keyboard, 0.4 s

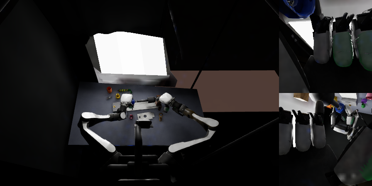R 195 1174 630, -56 82 -11, 47 21 -86, 91, tips 25 133 71, 28 15 79, 19 75 5, 35 73 -7, 50 72 -24. L -50 1205 681, 75 58 31, -12 -35 93, 41, tips 38 -111 67, 38 -45 70, 19 -76 8, 34 -74 -5, 46 -74 -24. Camera 1294, 1 84 54, 100 -1 0

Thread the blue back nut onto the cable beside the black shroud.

R> z4 L> d6 w1 x41
